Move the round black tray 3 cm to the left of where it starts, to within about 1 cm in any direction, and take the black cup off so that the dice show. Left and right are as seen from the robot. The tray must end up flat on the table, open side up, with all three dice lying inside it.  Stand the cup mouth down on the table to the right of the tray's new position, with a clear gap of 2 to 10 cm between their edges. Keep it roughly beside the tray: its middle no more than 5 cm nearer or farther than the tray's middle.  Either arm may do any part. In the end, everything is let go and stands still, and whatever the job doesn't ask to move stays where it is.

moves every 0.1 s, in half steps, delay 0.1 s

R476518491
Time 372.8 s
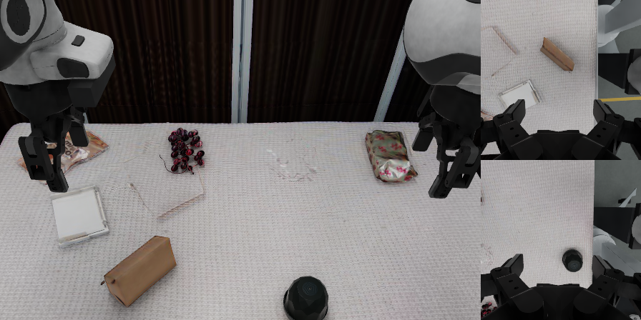C543 R570604356498600501496501400085e566520236 L445605355502600498498498400085e441520238

R455534484
R441546479
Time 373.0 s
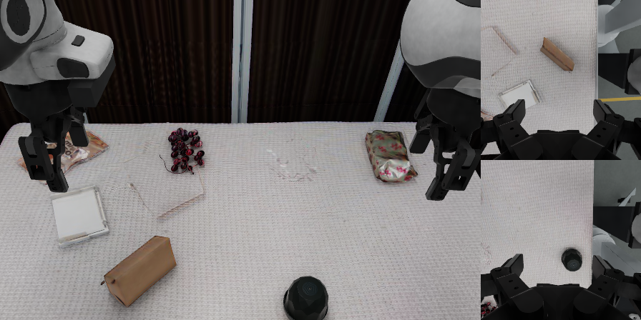C543 R567606355498600501496501400085e566520236 L445605355502600498498498400085e441520238

R447544481
R451544483
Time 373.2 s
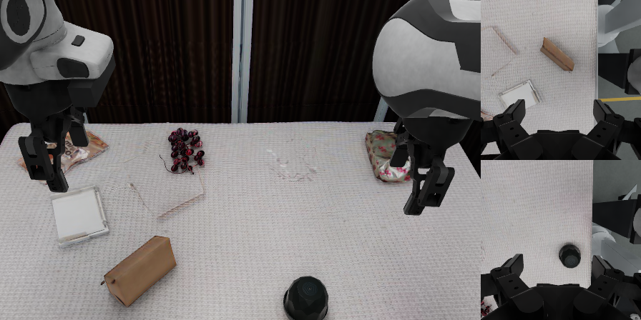C543 R561611352498600501496501400085e566521235 L445605355502600498498498400085e441520238

R449546483
R451550483500500498500
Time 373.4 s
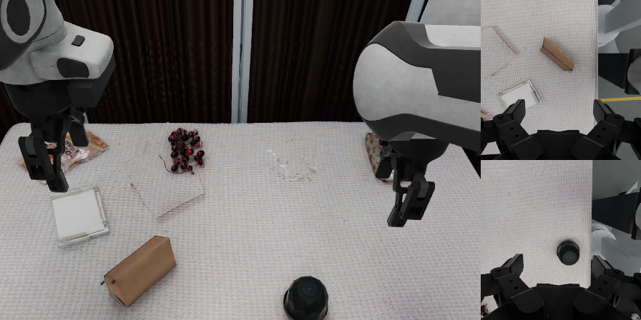C543 R556616350498600501496501400085e567521234 L445605355502600498498498400085e441520238

R455552486
R455554488
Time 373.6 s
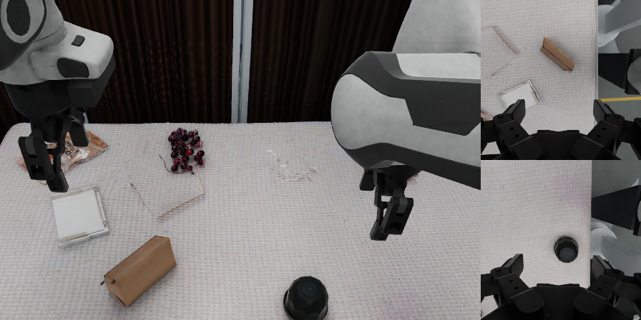C543 R551621348499600501496501400085e567521235 L445605355502600498498498400085e441520238

R459558488
R461560488
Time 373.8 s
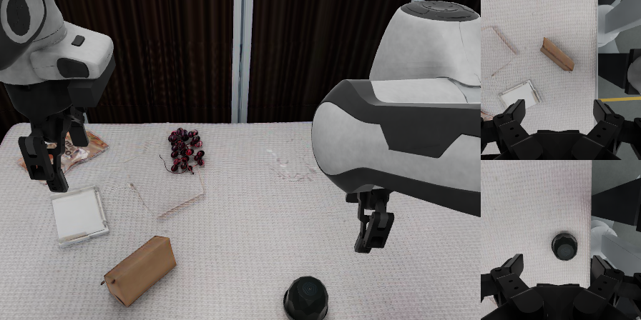C543 R546626347499600501496501400085e567520237 L445605355502600498498498400085e441520238

R464560490
R468564492498500500500
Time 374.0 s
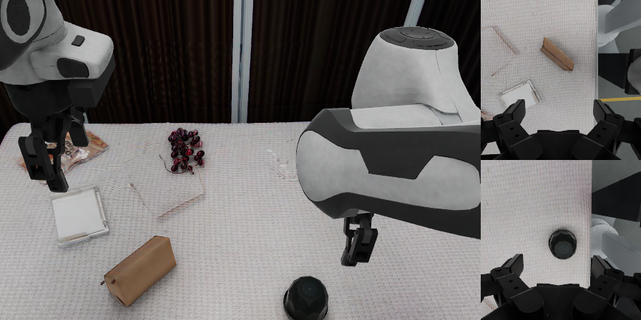C543 R543633345499600501496501400085e567518240 L445605355502600498498498400085e441520238

R472566493
R476562495
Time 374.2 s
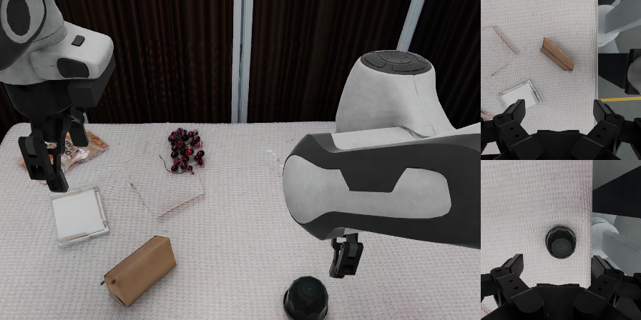C543 R540639344499600500497500400085e566516245 L445605355502600498498498400085e441520238

R484538497
R492530500
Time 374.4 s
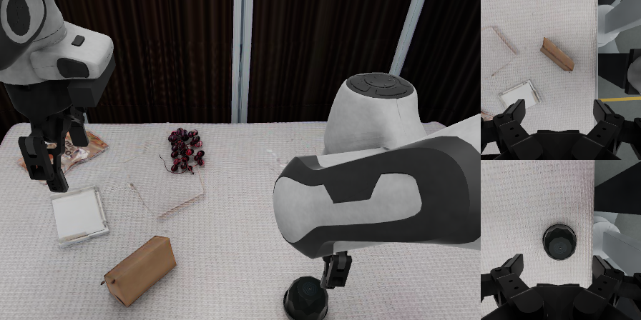C543 R538645344499600500497500400085e565515251 L445605355502600498498498400085e441520238

R494530500500502498500
R494538498
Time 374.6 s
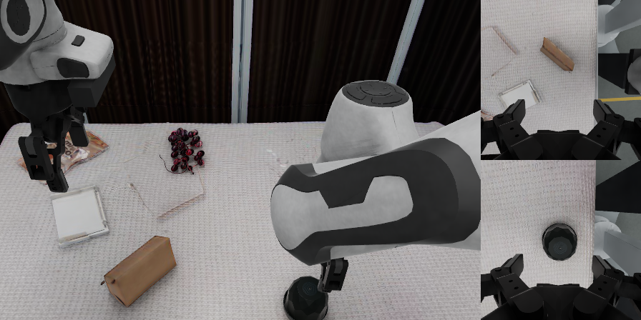C543 R537648344499600500496500400085e564514254 L445605355502600498498498400085e441520238

R496530500
R500518502
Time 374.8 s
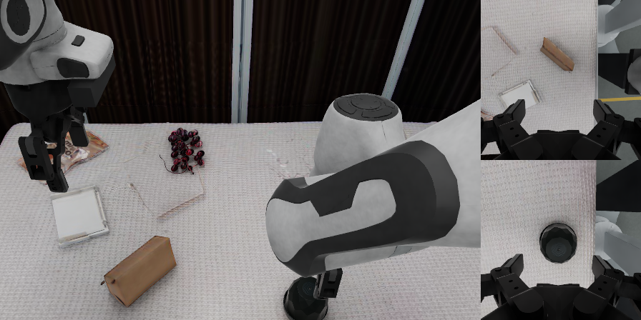C543 R537651343500600500496500400085e563513258 L445605355502600498498498400085e441520238

R500516502
R498518500
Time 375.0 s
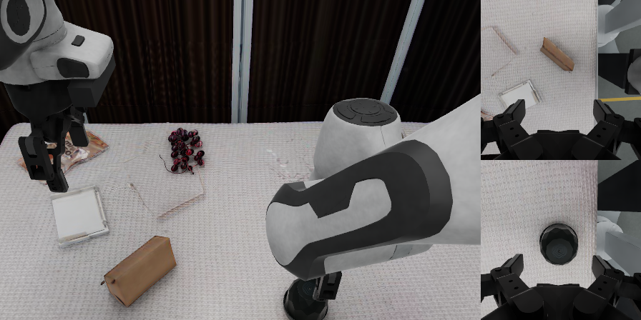C543 R537653343500600500496500400085e563513260 L445605355502600498498498400085e441520238

R498518500
R498516500
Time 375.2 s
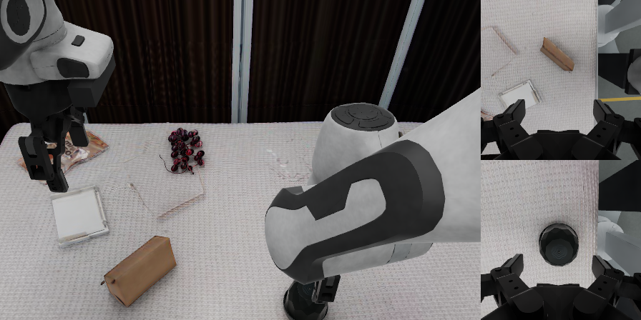C543 R536655343500600500496500400085e562513262 L445605355502600498498498400085e441520238

R498514502
R500510502
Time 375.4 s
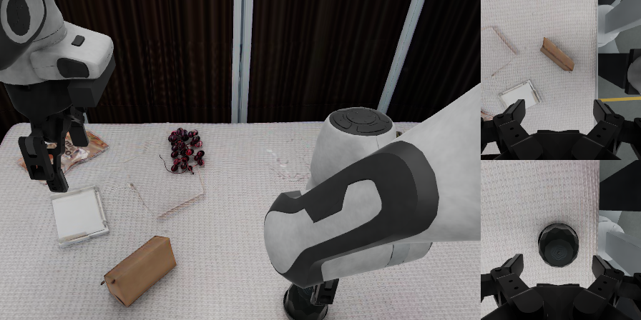C543 R536656343500600500496500400085e562513264 L445605355502600498498498400085e441520238

R500504502
hold
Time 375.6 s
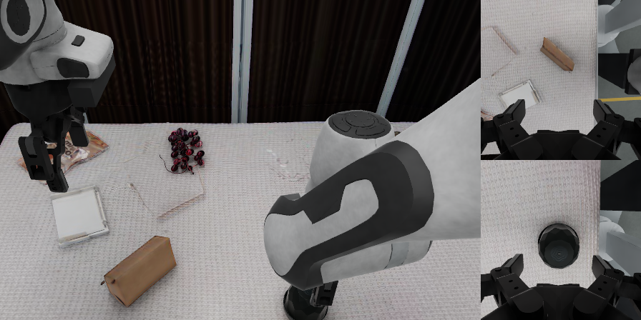C543 R536657343500600500496500400085e561513265 L445605355502600498498498400085e441520238

hold
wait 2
R500522500
